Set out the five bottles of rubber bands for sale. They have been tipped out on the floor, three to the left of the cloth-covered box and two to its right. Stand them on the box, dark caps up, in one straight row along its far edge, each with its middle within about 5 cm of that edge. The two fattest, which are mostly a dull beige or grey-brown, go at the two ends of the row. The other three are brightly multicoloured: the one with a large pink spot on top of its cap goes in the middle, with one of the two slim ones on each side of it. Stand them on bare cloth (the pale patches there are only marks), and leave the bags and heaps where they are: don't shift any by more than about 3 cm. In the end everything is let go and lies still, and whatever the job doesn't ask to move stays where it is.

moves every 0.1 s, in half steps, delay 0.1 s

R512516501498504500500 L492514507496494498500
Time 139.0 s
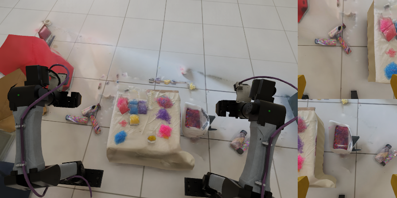C559 R583666337504587549600500492093 L411666353504589545599501490093

R524530500496508502500 L483528513492488497500
R548556503492516505500 L470558528485476491500
R565568508492520505500 L455580541481464487500
R579586511492524505494 L443598552479454483500
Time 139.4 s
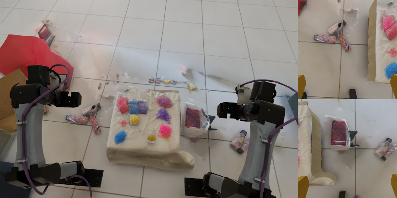C559 R587673335505590543599502485093 L409672354503592540600499495093

R585598516492524507494 L438604556479448483500
R589604518492526507495 L436606558479444483495
R592604520492526507500 L436608558479442483495
R591602518494524504500 L436610556479442483500
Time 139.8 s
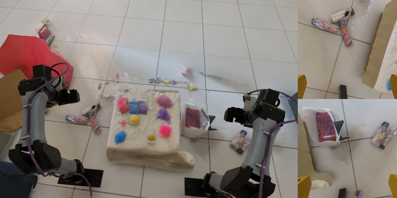C559 R599688334507594534596504471087 L402687361503596527598492516091

R593604516494526504500 L433614550479442483500
R595606512494526502495 L435616546479444485500
R595610510494528502495 L437618542479444485500
R597612506494528500495 L438618540479444485500
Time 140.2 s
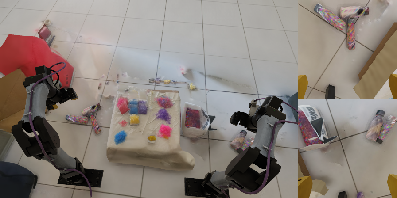C559 R613709335506597524589506456084 L391708370506599514588488546089

R596612502494530500500 L438618540479444485500
R598614500492532501500 L439614542481442485495
R598616496492534501500 L437608548485442487495
R596618492490534499495 L441606544485440487500
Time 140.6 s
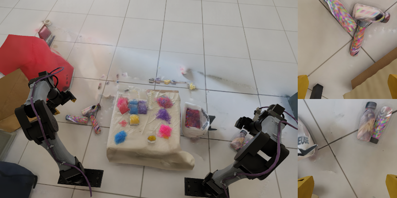C559 R627728335504598518582507443081 L381729375511599502572491569086

R598614492490536499495 L442610540483440483500
R598612492490536497495 L448614535483440481500
R604608495492536495500 L450618531481440481500
R596602496494534494500 L461612523481444481500
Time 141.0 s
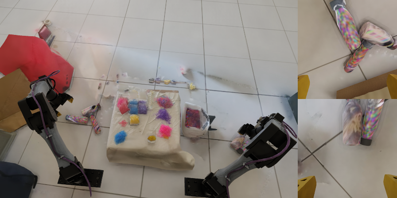C559 R638749332502600510572505430075 L372748382516599497550494587084

R588596494494532494500 L469604518481448481500
R570582495494526494500 L486586505483458483500
R556572498494520494500 L498574496485466485500
R536542500496514494500 L507544486487478487500
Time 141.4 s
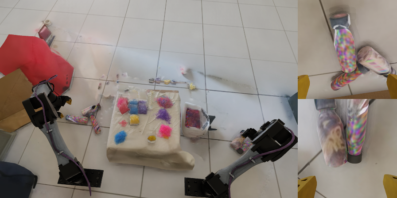C559 R648765331503600506562503421074 L365765387522597496529498596084

R526520498498510494500 L507522489491484491500
R518504497498508496500 L503508492493490492500
R516502497498506496500 L502504494496492494500
R514502495496506498500 L501504492496494494500
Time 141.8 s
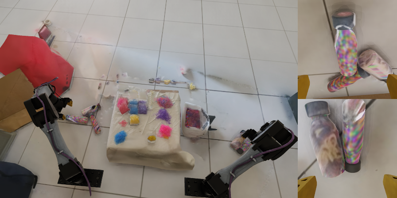C559 R650769332504600506560502420074 L366769386524597494524500597084

R514502495496506498500 L503506490493494492500
R514502493496506498500 L503506490493494492500
R512504493496506498500 L503506490493494492500
R509504491496506498500 L505508486493494492500
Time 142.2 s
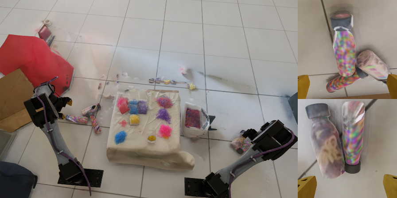C559 R651769332505600506560502420074 L365768387524597495523499597084

R509504491496506498500 L507510484491494493500
R509504491496504498500 L507510484491494493500
R509504491496504498500 L507510484491496493500
R509504491496504500500 L507510484491496493500
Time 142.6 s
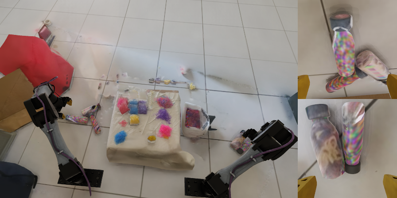C559 R651769333505600506560502420074 L365768387524597496523499597084

R507504491496504500500 L507510484491496493500
R507504491496504500500 L507510484491496493500
R507504491496504500500 L507510484491496493500
R507504491496504500500 L507510484491496493500
R507504491496504500500 L507508484491496493500
R507504491496504500500 L505504484493496492500
R506504494 L503500488496496494500
R500504494 L503498492
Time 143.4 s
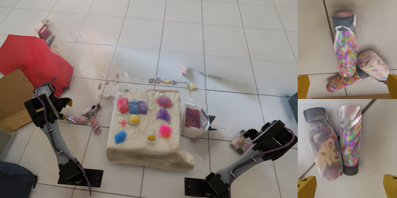C559 R653769332506600506559501419074 L366770386526596494522500598084

R496504496 L503498492
R496502496 L506498494
R496502498 L504498494
R496502498 L503498492
R509508509498502500509 L507508491
R522514523500502498509 L511518491
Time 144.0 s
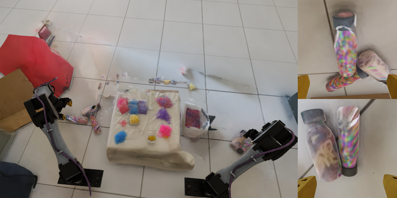C559 R654769332507600506558501419076 L366770386526596494521500598084

R539524538502502498506 L513528491
R543532545502502498500 L515536491496496498500
R537530544 L517540489
R531538540500500500500 L519546491
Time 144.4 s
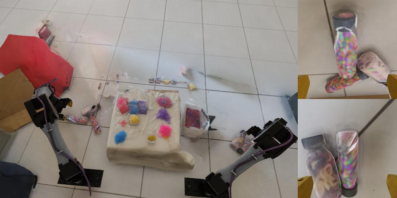C559 R663773339511599508557500418083 L366771386526596494520501598084

R531544538 L522550493498498498500
R524544534498500502500 L522550495
R518556533 L522552495
R512566529496500504500 L524552496500498498500
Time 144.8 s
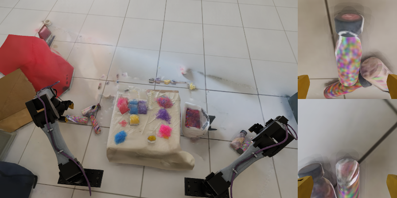C559 R671779345514598510556501417083 L367776384527596494518502598084

R508564528 L524548498
R497564520496498504500 L528552496
R489562515496498506500 L530556498
R489552515496498504500 L530558498
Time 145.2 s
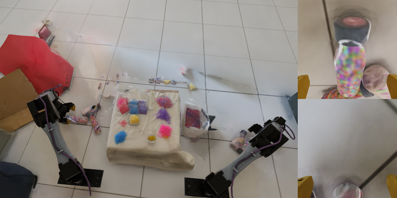C559 R676789348515598510555501416083 L367783384527596494516501599084

R487544515 L530560498
R483530511496498504500 L530554496
R483520509496496504500 L528548496
R461510493496496504500 L526542496
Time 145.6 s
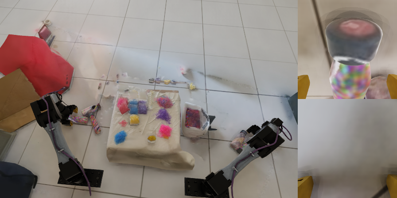C559 R677796349515598510555500416083 L370791383527596494516502599084

R440510476496496506500 L524536498
R421510457493496511500 L524534498
R415510449493498512500 L524530498
R416508447493496514500 L522526499
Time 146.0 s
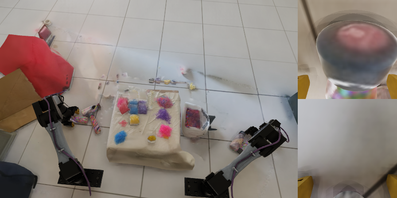C559 R672796346515598510555500416083 L371795383527596494516502599084

R414508442491496515500 L522520499
R414508440491496515500 L518516501
R412508440491496517500 L518516501
R424506449491496515500 L520516499
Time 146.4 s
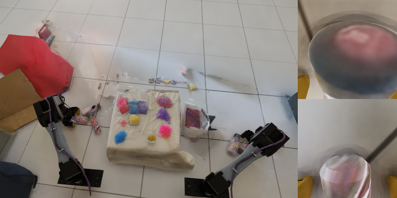C559 R664796340513599508555500416083 L371797383527596494516501599084

R439506458493496512500 L520516499
R454504469493496512495 L518516499500502500495
R458504473493496512495 L518516499500502500495
R462504476493496512491 L520516497500502500491
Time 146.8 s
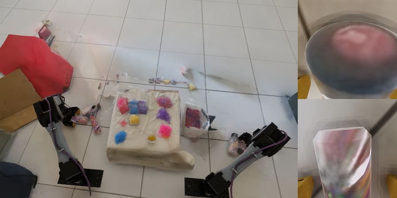C559 R659796336512599507554500416080 L371797384527596495516501599081

R462504476493494512491 L520516495498502500491
R462504476493494512491 L520516493498502500491
R462504476493496512491 L518516493498504500491
R462504476493496512491 L518516493498504500491
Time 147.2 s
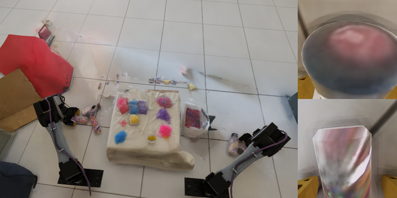C559 R659796336511599507554500416068 L371797384527596495515501599069

R464504476493496512491 L518516493498504500491
R465504478493496512491 L518516493498504500491
R465504478493496512491 L518516493498504500491
R465504478493496511491 L518516493498504500491
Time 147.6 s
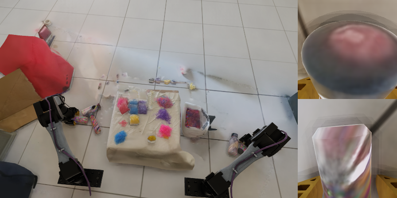C559 R659796336511599507554500416057 L371797384527596495515501599057

R465504478495496510491 L518516493498504500491
R466504478495496510491 L516516493498504500491
R467504480495496510491 L514516493498502500491
R467504480495496510491 L516516493498502500495
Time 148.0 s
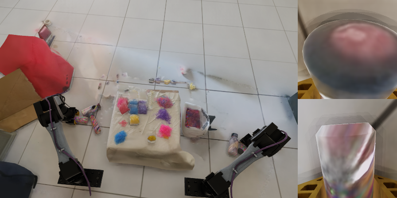C559 R658796335511599507554500416043 L372797384527596495515501599047

R469504480495496510491 L514516493498502500495
R469504480495496510495 L514516493498504500495
R469504482495496510495 L514516493498504500506
R469482482495496510495 L514494493
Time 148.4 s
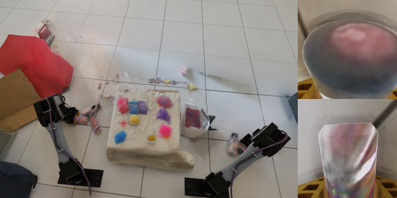C559 R658796335511599506554500416041 L372797384527596495515501599047

R469462482495496510506 L514472493
R469436480495496510500 L514446493
R473410484495496510500 L512422495
R486414495498496506500 L502422502
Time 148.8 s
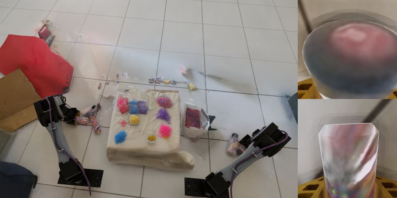C559 R655795333507600504554499416041 L374797382528596494516502599047

R498426504 L493424512
R498448504 L485428521
R490462499 L485432519
R490466499 L485436519
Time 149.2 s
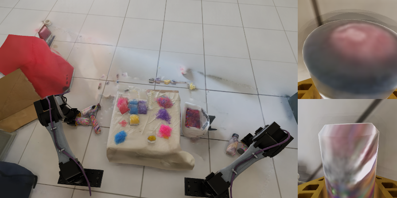C559 R655789333507600504554499416041 L375795381529595492517503599047

R492466501 L485436519
R494464500 L485434519
R494464500 L485436519
R494464502 L485436519
R494464502 L485436519
R494464502 L485436519
R494464502 L485436519
R494464502 L485440519504500504500
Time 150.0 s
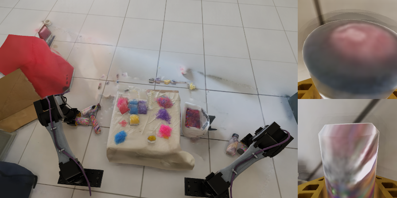C559 R655789333506600503554499416041 L375794381529595492517503599047

R494464502 L487452517504500504500
R496466504 L491472511
R501472508 L494490504
R502486506 L494494502
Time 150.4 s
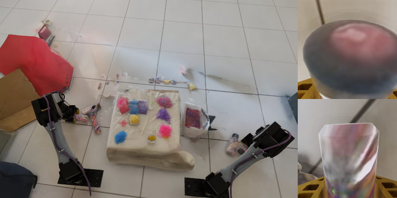C559 R654786332506600503555499416041 L374788383528596493517502599047

L494494504
R494506498 L492494505
R494506500 L492494505
R494506500 L492494507
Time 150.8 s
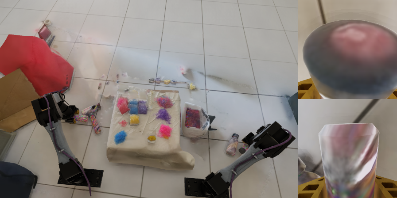C559 R655784333507600503556499417041 L375788382528596493517502599047

R494506500 L492494507
R496506500 L492494507
R496504500 L492494507
R496504502 L492494507
R504508496500512502500 L495476508
R511510491500526502500 L497456508506500502500
R525514480500552502500 L513424517516508503500
R538518471500574500500 L528398526524514504500
R548522467500588500500 L547380545541522507500
R546534463498596500500 L560376566553530507500
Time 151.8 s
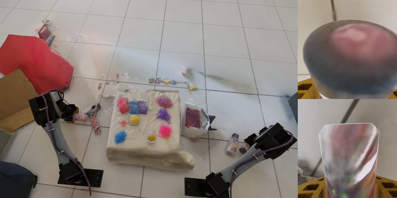C559 R658783331507600503537501407041 L378777381527596495519500598047

R539548455496600502500 L573380571561536506500
R529564448492600507500 L573382577564538504500
R520570443493602509500 L573384575566538504500
R520566443493602509500 L573380575566538504500
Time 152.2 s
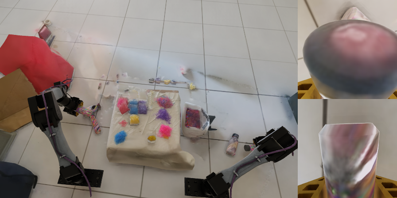C559 R668783328509600503493503400041 L390758386525596512535480591047

R520560445492602507500 L575376575568538504500
R523556446492602507500 L579372577568540502500
R515568451490590507500 L581370577568540502500
R505580454490580507500 L581368573568540502500
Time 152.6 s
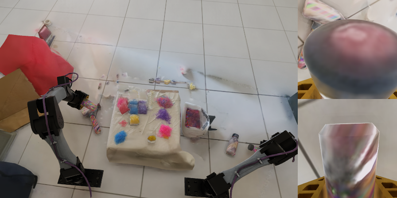C559 R675785324508600500450504414041 L403740392528591531551459576047

R491590460489558509500 L585366569568540502500
R482592467489540509500 L589364566570540501500
R480576475490524507500 L593362566572540501500
R483560479490516505500 L597360566574542503500
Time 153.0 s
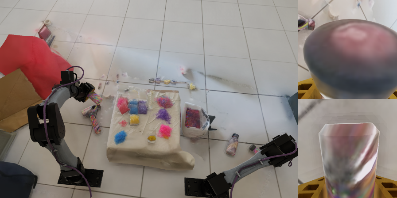C559 R677791321507600497430503429041 L415725397533583545562445557047

R489548481490510503529 L603360567576542505500
R489548481490508503529 L607360567580542505500
R489548481490508503517 L613364569587540506500
R489548483490508505500 L617366569591540508500
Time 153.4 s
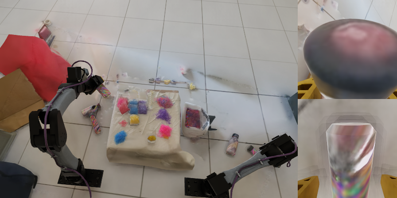C559 R677792321506600497428502431069 L433708403543569559572435524047

R487528483490508505500 L623374568595538510500
R485510485490506505500 L625376566599538510500
R473480482490494505500 L626390562601538511500
R469446482490480503500 L624408558599538516500
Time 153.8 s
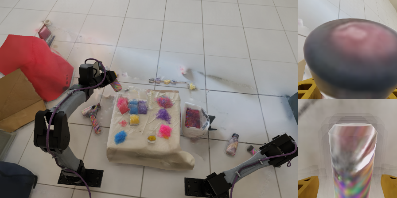C559 R677792321505600496427501431069 L453696408554550568575435487047

R467428480488454497500 L622442550594540520500
R477420485489430491500 L619470542590542522500
R479440483487414489500 L616478532588546524500
R483462485485404487500 L618476524590550524500
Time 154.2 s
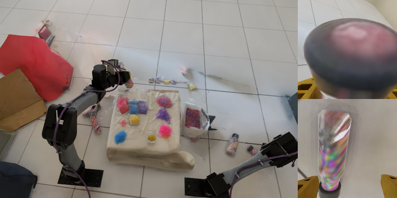C559 R670781317503600495439498421069 L470695411563536569575449457047

R487478489483400489500 L621476518592552524500
R492482495483396489500 L623480512592556524500
R502480504481396489500 L611500509582552521500
R507480508481396491500 L597522508571548519500
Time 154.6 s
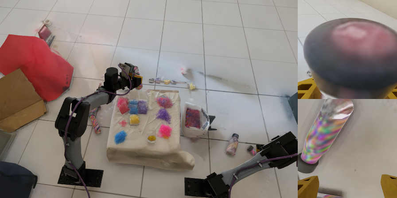C559 R662775312506600492486493401069 L489703411577529557564478426047

R513482515478396495505 L567534510555534512500
R513486515476396500505 L545538513540524505500
R515490519472398504500 L527526514530516500500
R520488523470398506500 L519512519526512496500
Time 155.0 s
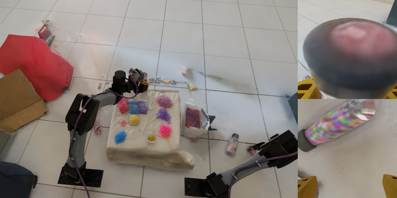C559 R661772312510599490534487407073 L498715409582531548552493415047

R522490525469400510500 L517488519528510492500
R511502519465400514500 L517474521527508490500
R501516510461400519500 L515468521527508490500
R490532503459402521500 L515468521527506490500
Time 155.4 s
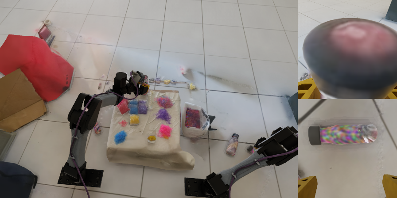C559 R667765316516598487573479435073 L498719409582533546551494414047

R484542499457402523500 L513470519525506490500
R486542499457400521500 L513472519525506490500
R492536503459400519505 L513474519525506490500
R496532504459400519505 L513474519525506490500
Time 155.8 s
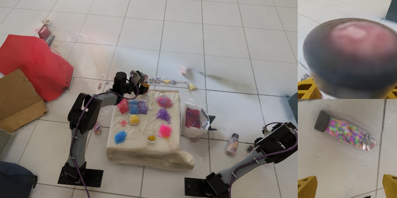C559 R667763317518597481595478479074 L498718409583532546550495414047

R500534506459400519500 L513472519525506490500
R500536506459400519500 L513474519525506490500
R500544504461406519500 L513474519525506490500
R502548502461412521500 L513474519525506490500
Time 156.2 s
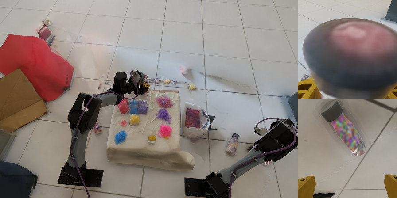C559 R669761318523595477595484528077 L498718409583532546550495414047

R508562499467426516500 L513474519523506490500
R510572495471438514500 L513474519523506490500
R504568494479458511500 L511474515521506491500
R506558498484476505500 L509470513521504491500
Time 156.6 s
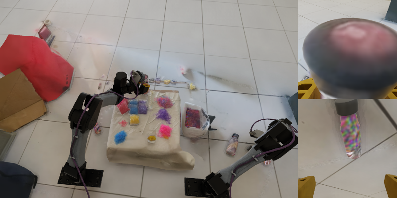C559 R671763318524594475580496560077 L499718410583531546550495413047

R508548499490488501500 L509470515523504490500
R508542501492494499500 L509470515522504493500
R508542501494496498500 L509472515522504493500
R506544502494496498500 L509474515520504493500
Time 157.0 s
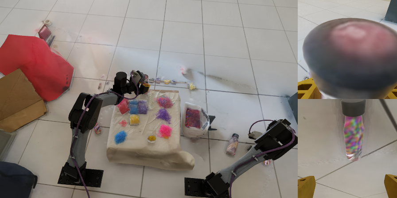C559 R671765317524594474576499565077 L499718410583531546549496413047

R506544502494498498500 L509474513520504493500
R506544502494498498500 L509474513520504493500
R504544500494500498500 L509474513520504493500
R504544500494500498500 L509474513520504493500
R504544500494500498500 L507476514519504491500
